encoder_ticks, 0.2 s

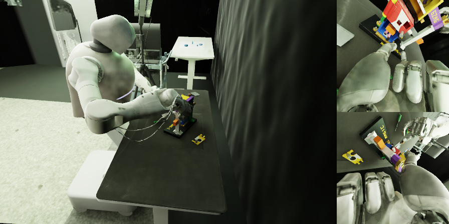R joints 73 -57 19 99 -71 27 -23, 464 -120 200, -22 54 -82, -95 6 29, 94, tips -67 -41 197, -70 -152 196, -28 -79 96, -7 -84 89, 10 -90 78. L joints 13 -46 43 102 90 -28 -21, 364 62 89, 89 -45 -5, -45 -89 -2, 24, tips -43 77 194, -41 108 193, -25 77 97, -6 79 93, 13 85 83. Camera 473 -1095 816, -6 84 -53, 100 7 0
2873,1405,2262,3170,1236,2355,1788,94,-67,-41,197,-70,-152,196,-28,-79,96,-7,-84,89,10,-90,78,2200,1530,2542,3212,3068,1730,1806,24,-43,77,194,-41,108,193,-25,77,97,-6,79,93,13,85,83

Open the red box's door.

2873,1405,2262,3170,1236,2355,1788,95,-67,-42,197,-70,-152,196,-28,-80,96,-7,-84,89,10,-90,78,2286,1515,2457,3261,3160,1831,1919,27,-42,78,193,-41,107,192,-26,77,97,-6,79,93,13,85,83
